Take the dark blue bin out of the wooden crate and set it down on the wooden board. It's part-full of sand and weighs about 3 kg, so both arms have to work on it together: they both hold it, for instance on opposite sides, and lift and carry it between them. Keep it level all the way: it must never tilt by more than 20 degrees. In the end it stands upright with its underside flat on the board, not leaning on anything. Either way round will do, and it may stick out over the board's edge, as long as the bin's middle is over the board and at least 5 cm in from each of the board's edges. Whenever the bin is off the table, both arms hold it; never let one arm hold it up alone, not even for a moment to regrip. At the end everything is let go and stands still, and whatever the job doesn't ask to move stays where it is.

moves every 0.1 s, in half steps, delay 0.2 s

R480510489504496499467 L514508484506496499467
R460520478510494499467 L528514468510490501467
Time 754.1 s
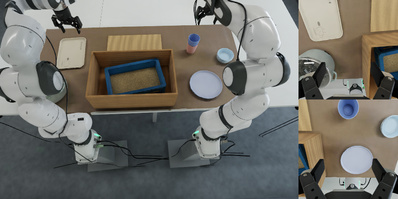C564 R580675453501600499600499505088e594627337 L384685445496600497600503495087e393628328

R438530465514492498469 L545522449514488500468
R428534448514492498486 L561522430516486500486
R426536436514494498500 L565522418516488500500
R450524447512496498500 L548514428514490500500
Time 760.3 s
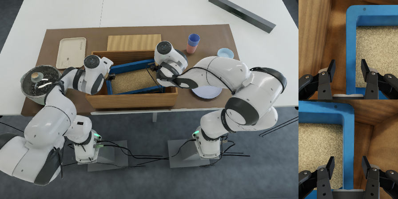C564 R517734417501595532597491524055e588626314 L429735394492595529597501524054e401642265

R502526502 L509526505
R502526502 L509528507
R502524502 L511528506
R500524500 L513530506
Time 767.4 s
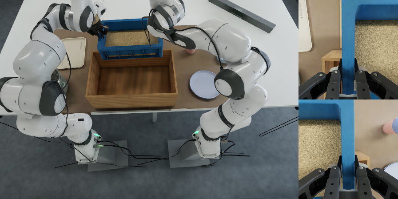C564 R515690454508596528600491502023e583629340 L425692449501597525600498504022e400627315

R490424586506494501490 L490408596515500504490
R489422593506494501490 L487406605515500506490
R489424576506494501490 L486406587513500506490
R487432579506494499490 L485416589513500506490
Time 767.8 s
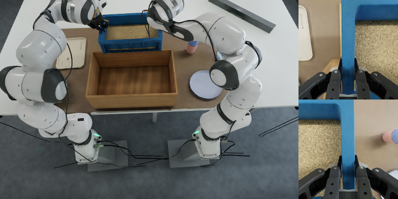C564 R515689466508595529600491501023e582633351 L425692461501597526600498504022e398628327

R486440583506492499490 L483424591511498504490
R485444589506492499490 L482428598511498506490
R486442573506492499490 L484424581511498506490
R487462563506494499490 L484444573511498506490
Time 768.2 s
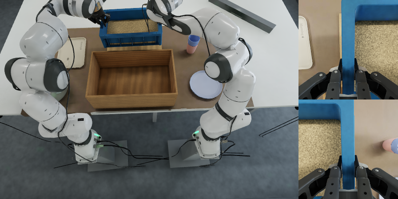C564 R515690478508596528600491501023e579639362 L425693473501596526600498504022e397631339

R487482552508494499490 L485464563511498506490
R489498548508494499490 L486480559511498506490
R491482536510494499490 L489464546513498506490
R494488525510494499490 L491472536515498506490
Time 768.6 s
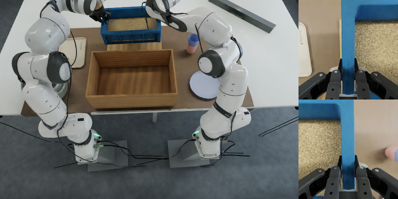C564 R514696488507596527600492502022e576647371 L424698483501597525600498504022e395635349

R494494513512494498490 L492478525515498506490
R493506505512494498490 L490490518517500506490
R494494499512494496490 L490478512517500506490
R493502495510496499490 L489486510515500506490
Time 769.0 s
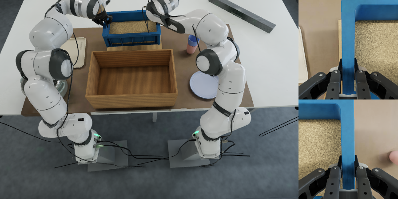C564 R513706492507596526600492502022e576650375 L424709487501597524600498504022e395638354

R493506493510496499490 L489490510515500508490
R493516495512496498490 L490498512517500508490
R493498497512496498490 L490482514517500508490
R493504497510496499490 L492486513517500508490
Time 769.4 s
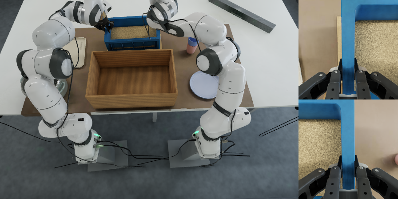C564 R513716492507596526600492503022e576650375 L424719486502597524600497504022e394638355

R494506499510498499490 L490490516515500508490
R492502501512498498490 L490484518517500508490
R492496503512498498490 L491480520517500508490
R492484503510498499490 L491468520517500508490
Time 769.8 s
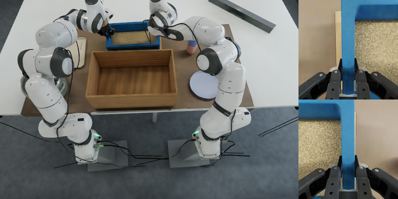C564 R513730491507596527600492503022e577651376 L424732486501597524600497504022e394640357

R495472505510498499490 L491456522517500508490
R493462507510498499490 L491446524517500508490
R493458507512498498490 L491442524517500508490
R493456507512498498490 L489440524517500508490
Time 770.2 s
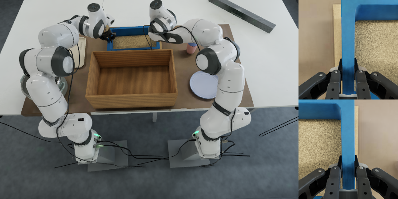C564 R513738491507596526600492503022e577652377 L424741485502597524600497504022e393641360

R491458507512498498490 L489444524517500508490
R490466503510498499490 L487452524517500508490
R490472501510498499490 L487460522515500508490
R488476500508498497490 L485470522515500506490
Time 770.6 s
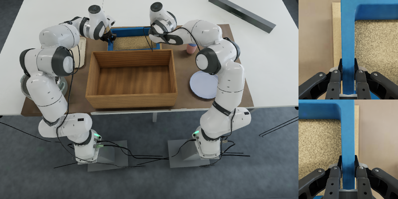C564 R514741491506596527600492504023e577652378 L424743485501597524600498505022e393642360

R486478498508498497490 L483478521515500506490
R484480498508498497490 L481484521515500506490
R484486498508498497490 L481490519515500506490
R483492496508498497490 L481496519513500506490
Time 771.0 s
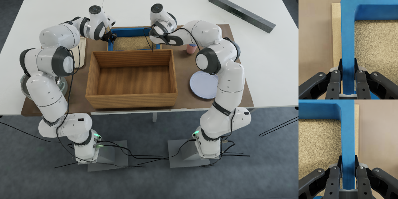C564 R514743491506596528600492504023e577652378 L425743485501597525600498504022e394641360

R483498496508498497490 L481502519511500506490
R483504496508498499490 L480508517511500506490
R483506494506500499490 L480510517511500506490
R483506494 L480510517509500507490
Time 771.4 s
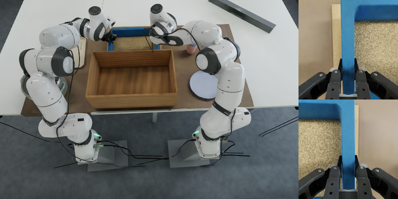C564 R514743491507596529600492504023e577652377 L425743485501596527600498504022e394641359

R483506494 L480510517509500507490
R483506494 L480510517509500507490
R483506494 L480510517509500507490
R483506494 L480510517507500507490
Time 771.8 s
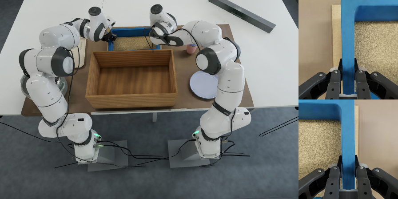C564 R514743491507595529600492504023e577652377 L425743485501596528600498504022e394641359

R483506494 L480510517507500507490
R483506494 L480510517507500507490
R483506494 L480510517507500507490
R483506494 L480510517507500507490
R483506494 L480510517507500507490
R483506494 L480510517507500507490
R483506494 L480510517507500507490
R483506494 L480510517507500507490
R483506494504500499532 L480510517507500507532
R483506494504500499532 L480510517507500507532
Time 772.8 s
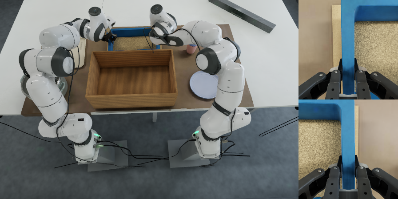C564 R514743491507595529600492504023e577652377 L425743485501596528600498504022e394641359

R483506494504500499532 L480510517507500507532
R487504494504498497522 L482508513505500505523
R493498495501498496508 L487500506503500506509
R500492498 L492490501
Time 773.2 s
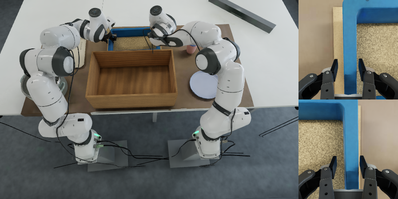C564 R512744491506595531600493503051e576652377 L423745487500595530600498504049e394641360

R504490499 L496484499
R506490501 L498484498
R506488501 L497486496
R504490499 L495488495
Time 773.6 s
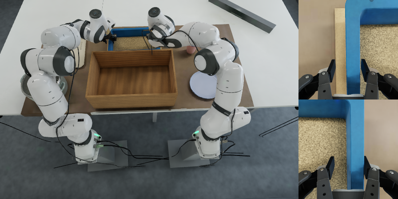C564 R511745490507595531600491504055e575652377 L423745487499595531600500504054e394642361

R504492497 L495492493
R504496497 L495496493
R503478490 L498478484
R500462484 L499462478
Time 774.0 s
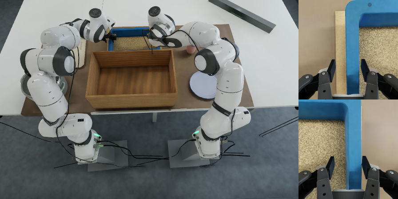C564 R512743491507595532600491504055e575652377 L422744488499595532600500504054e394642360

R500424472498498500533 L501424467498500500533
R498394460498498502533 L504394455498500498533
R496376448496498503532 L508376446497500496532
R495370440495498505518 L511368440497502496518
